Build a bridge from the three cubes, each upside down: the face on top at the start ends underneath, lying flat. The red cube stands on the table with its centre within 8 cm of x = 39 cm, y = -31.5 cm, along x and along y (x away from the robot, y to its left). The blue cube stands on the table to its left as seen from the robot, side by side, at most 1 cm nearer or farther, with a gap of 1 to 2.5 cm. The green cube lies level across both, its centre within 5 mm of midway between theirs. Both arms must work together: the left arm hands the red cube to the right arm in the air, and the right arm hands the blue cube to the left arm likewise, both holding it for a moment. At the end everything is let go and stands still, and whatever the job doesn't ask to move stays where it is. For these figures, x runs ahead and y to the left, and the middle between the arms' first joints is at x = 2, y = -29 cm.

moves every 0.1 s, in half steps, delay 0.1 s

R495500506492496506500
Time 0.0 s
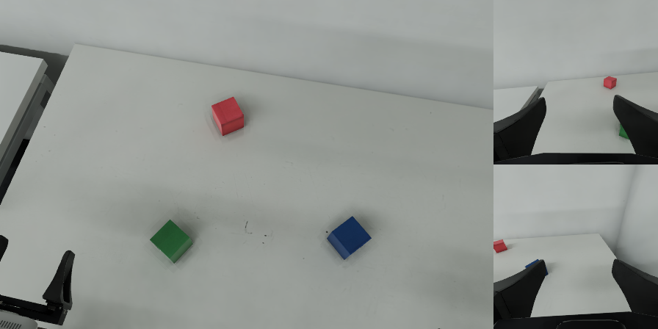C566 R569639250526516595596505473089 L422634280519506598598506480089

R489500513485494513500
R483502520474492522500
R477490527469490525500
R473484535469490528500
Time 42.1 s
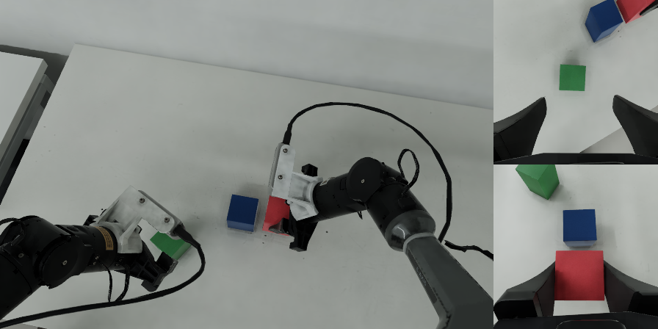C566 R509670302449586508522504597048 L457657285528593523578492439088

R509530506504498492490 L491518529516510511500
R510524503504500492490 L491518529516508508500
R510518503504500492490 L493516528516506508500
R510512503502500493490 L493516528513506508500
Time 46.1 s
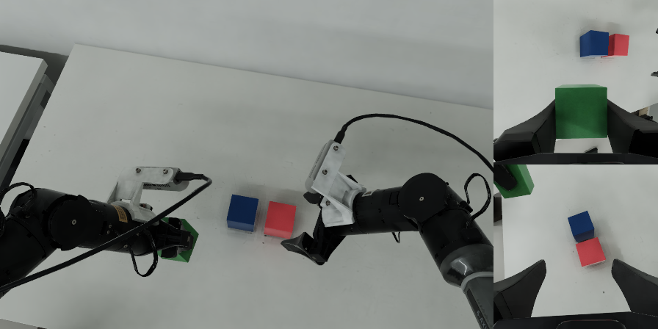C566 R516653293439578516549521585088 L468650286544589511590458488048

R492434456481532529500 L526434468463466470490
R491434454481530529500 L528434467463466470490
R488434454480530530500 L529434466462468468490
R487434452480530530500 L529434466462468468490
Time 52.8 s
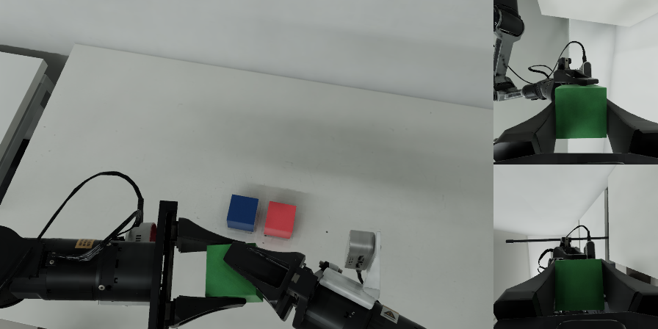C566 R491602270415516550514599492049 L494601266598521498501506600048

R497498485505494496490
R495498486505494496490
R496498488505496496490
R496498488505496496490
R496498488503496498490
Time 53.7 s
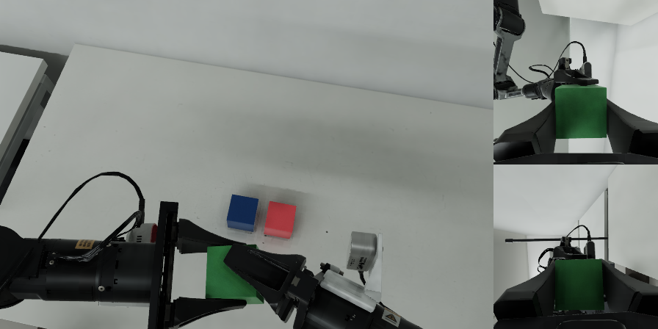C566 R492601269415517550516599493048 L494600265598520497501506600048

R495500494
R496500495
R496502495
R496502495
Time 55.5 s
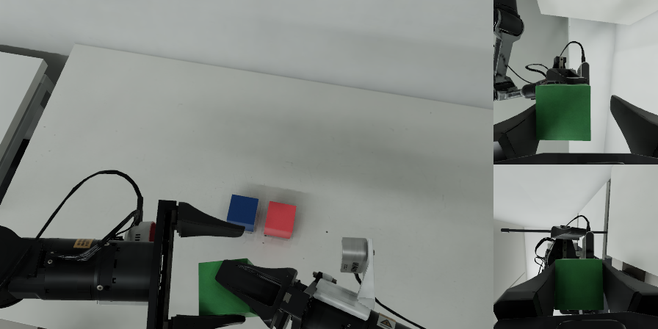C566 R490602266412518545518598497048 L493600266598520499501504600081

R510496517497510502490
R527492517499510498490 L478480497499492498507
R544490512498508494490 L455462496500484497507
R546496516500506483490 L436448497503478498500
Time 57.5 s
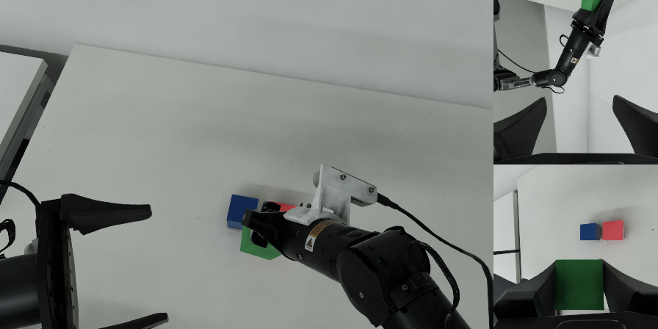C566 R502636289463584540586547481048 L475585266596516522477502597087

R509518566520504470490
R510524567522504466490
R508528571523502463490
R506514565522502469490
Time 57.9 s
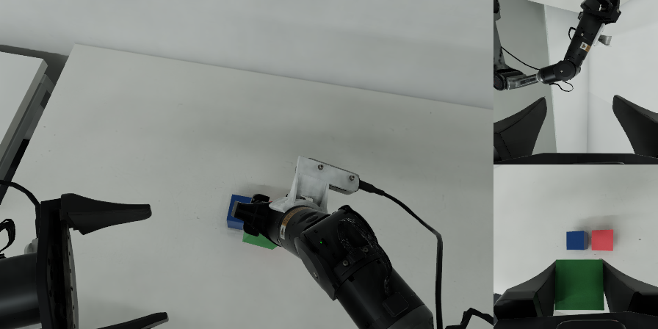C566 R503646295482590540594528480048 L475585266596516522477502597087

R505516561522500469490
R506514558523500471490
R506512558524500472490
R505502551523500478490
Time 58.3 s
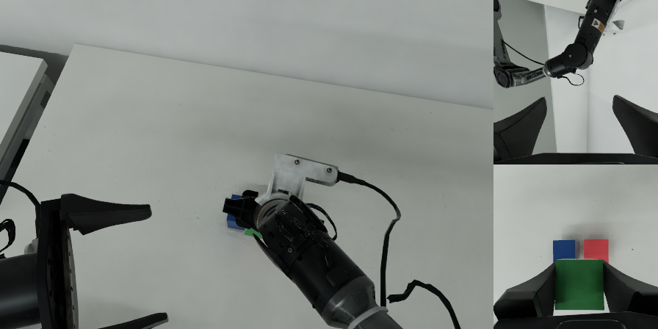C566 R503656300498592540597512478048 L475585266596516522477502597087

R505494544523498483490
R504486539523496488490
R505484536523496491490
R503480535523494491490
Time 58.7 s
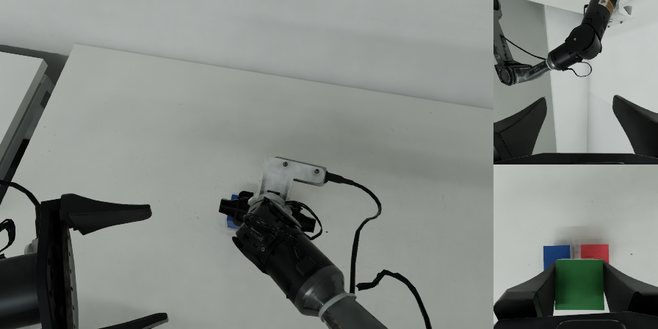C566 R503661301505591541597505476048 L475585266596516522477502597087

R502478533521494492490
R502478533521492492490
R502478533521492492490
R502476533522492493490
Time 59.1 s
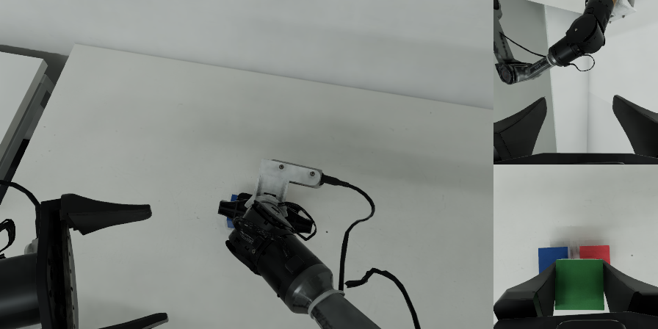C566 R504664302509591541597502475048 L475585266596516522477502597087

R501470532521492495490
R501468532520492497490
R501468529520492497490
R501466529519492499490
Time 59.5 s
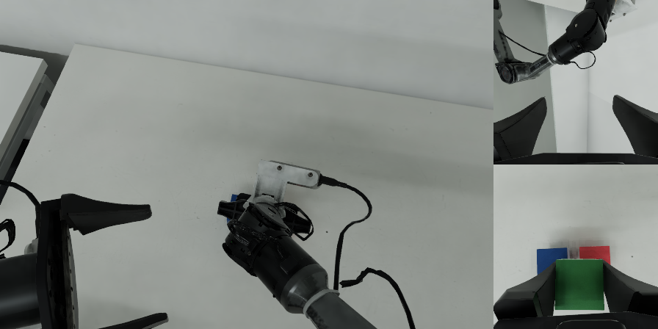C566 R504665302511590542597500475048 L475585266596516522477502597087

R501466529519490499490
R501466529518490497490
R502470526518490497490
R505474521513494498490
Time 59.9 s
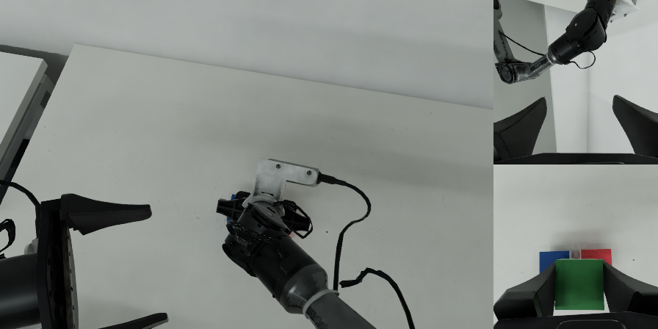C566 R503664304510588546597501477048 L475585266596516522477502597087

R505478514509496498490
R503482508
R502488503
R501494502
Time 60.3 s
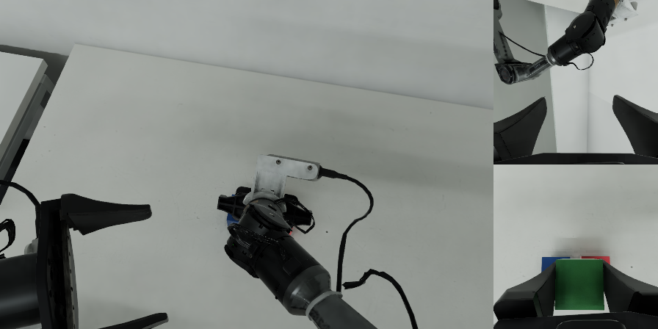C566 R504662306510587549598501479048 L475585266596516522477502597087

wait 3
R498504504
R495508506
R493512510
R493514508
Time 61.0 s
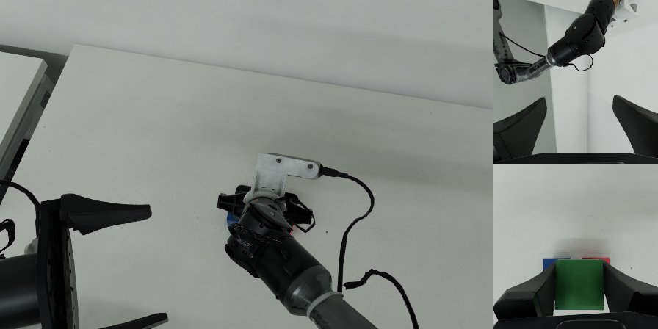C566 R503661307509586550598502479048 L475585266596516522477502597087

R496520505
R497522502
R497522502
R497524502
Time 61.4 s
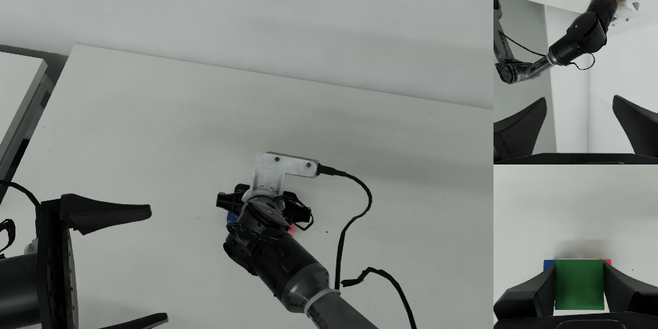C566 R503662307509586550598501479048 L475585266596516522477502597087

R497522500
R499520498
R500520497
R500518497
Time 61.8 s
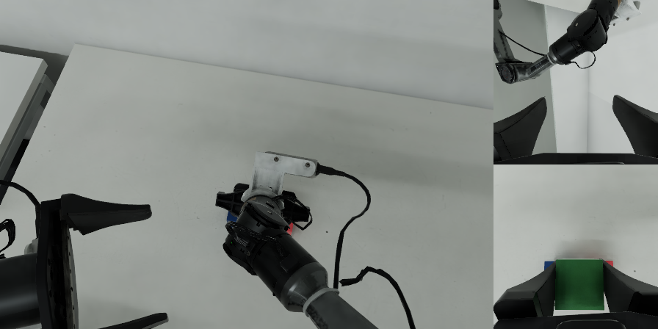C566 R503662308509586551598502479048 L475585266596516522477502597087

R500518497
R500516497
R499510498
R499504498
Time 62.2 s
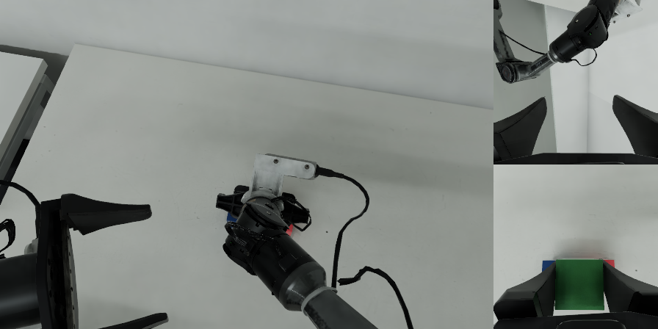C566 R503665307510586549598501479048 L475585266596516522477502597087

hold
hold
R500500500500500500527
R500500500500500500527
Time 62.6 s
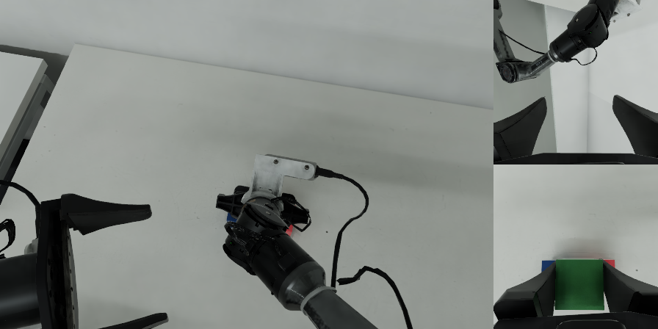C566 R503665307510586549598501479051 L475585266596516522477502597087

R500500500500500500522
hold
hold
hold
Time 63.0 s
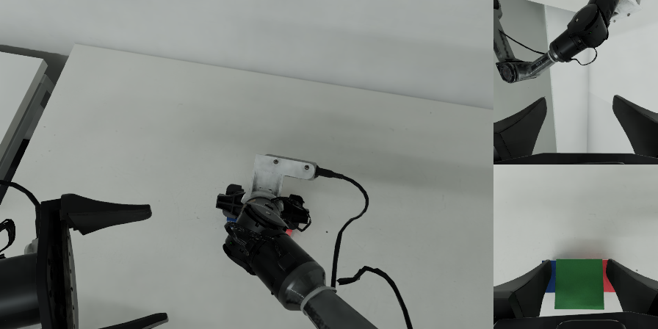C566 R503665307510586549598501479073 L475585266596516522477502597087

hold
R498480487500500500516
R497460475500500500516
R494428458500500500508
R493404443
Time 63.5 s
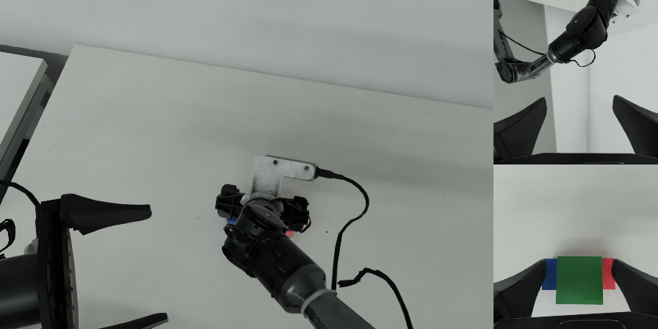C566 R502661305510586550598501479088 L475585266596516522477502597087

R493402440
R491408444
R495438464
R497466480
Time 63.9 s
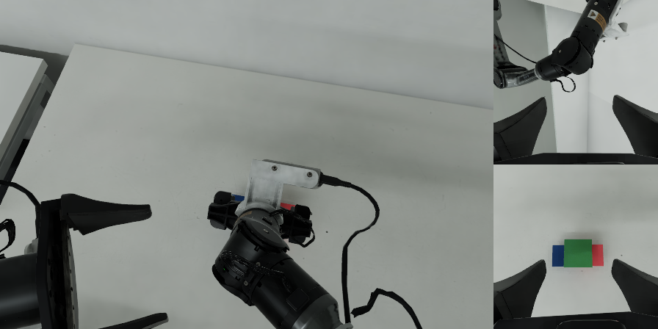C566 R501647297509586550598502479088 L475585266596516522477502597087

R500484490
R498490494
R499490496
R499490496
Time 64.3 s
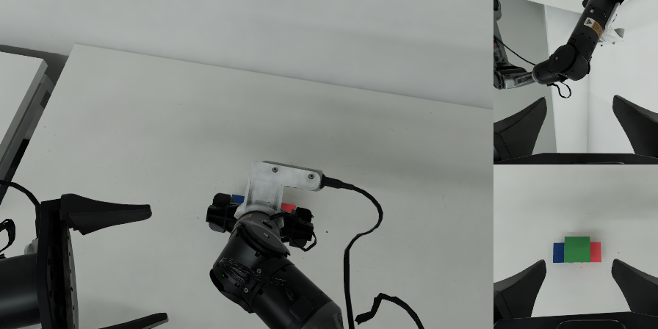C566 R501647297510586550598501479088 L475585266596516522477502597087

R498492497
R499494498
hold
hold
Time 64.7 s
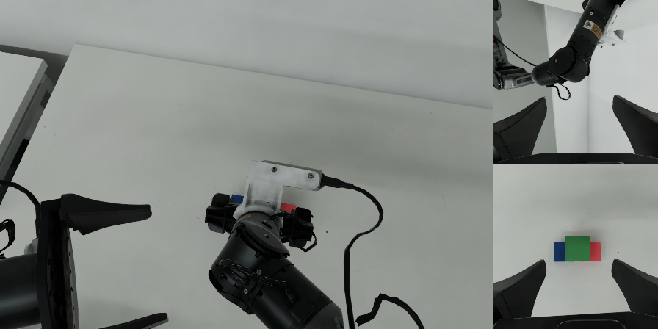C566 R501646296510586550598501479088 L475585266596516522477502597087

hold
hold
hold
hold
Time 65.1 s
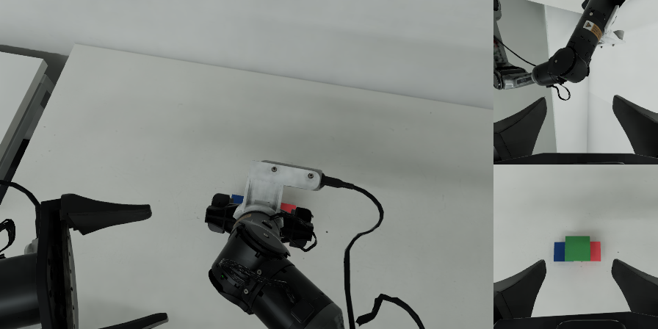C566 R501645296510586550598501479088 L475585266596516522477502597087

hold
hold
hold
hold
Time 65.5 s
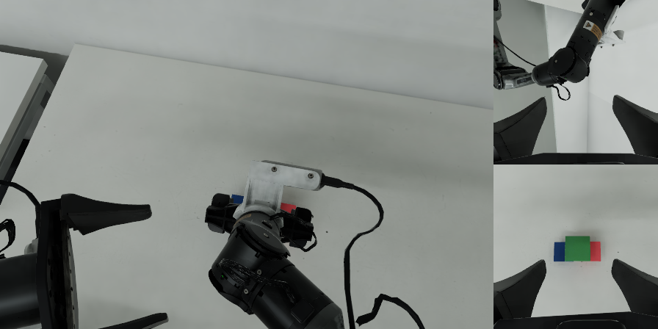C566 R501645296510586550598501479088 L475585266596516522477502597087

hold
hold
hold
hold
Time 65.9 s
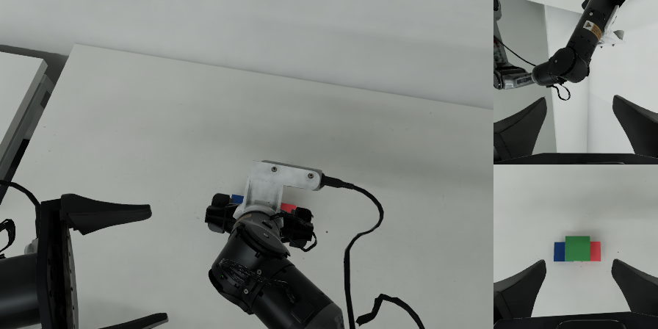C566 R501645296510586550598501479088 L475585266596516522477502597087

done
